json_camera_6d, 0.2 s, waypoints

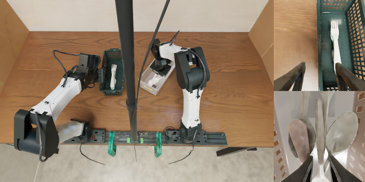R 141 -101 974, 11 38 92, 82 49 -30, 25. L -202 -89 850, 8 -18 98, 100 1 -8, 47. Camera 838, -1 -48 -88
{"right": {"position": [0.141, -0.101, 0.974], "rotation": [0.567, -0.785, 0.251, 0.816, 0.493, -0.302], "gripper": 0.025}, "left": {"position": [-0.202, -0.089, 0.850], "rotation": [-0.005, -0.983, -0.184, 0.997, 0.010, -0.080], "gripper": 0.047}}

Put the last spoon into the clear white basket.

{"right": {"position": [0.138, -0.107, 0.971], "rotation": [0.558, -0.791, 0.251, 0.823, 0.488, -0.289], "gripper": 0.027}, "left": {"position": [-0.202, -0.089, 0.850], "rotation": [-0.006, -0.983, -0.183, 0.997, 0.009, -0.078], "gripper": 0.048}}
